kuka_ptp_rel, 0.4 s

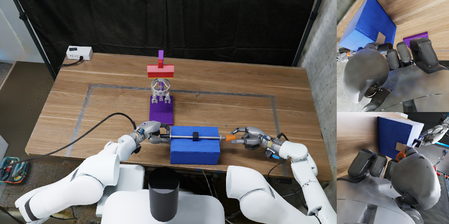R joints -88 -57 14 -98 35 11 44, 380 -247 139, -12 98 -13, -86 -4 50, 24, tips 11 -143 237, 15 -181 242, 17 -136 140, 37 -141 133, 51 -143 120. L joints 81 54 21 -145 29 29 -9, 364 41 140, 7 -62 -78, 99 12 0, 18, tips -34 149 236, -33 176 237, -8 145 143, 13 145 141, 30 153 122. Camera -339 -14 1292, 59 5 -81, 9 -100 1

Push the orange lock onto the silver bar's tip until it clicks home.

R: PTP_REL {A1 -0.33, A2 0.10, A3 -0.32, A4 -1.55, A5 -0.34, A6 -0.80, A7 -1.26}
R: GRIP(0.0)
L: GRIP(0.0)
